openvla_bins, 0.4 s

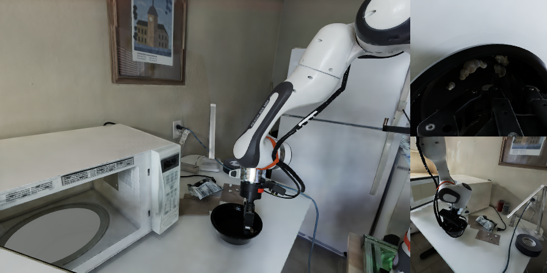R 141 324 674, -12 99 -9, -17 -11 -98, 19. Camera 522, 6 -96 -27

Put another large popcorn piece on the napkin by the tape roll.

127 131 128 128 128 128 56
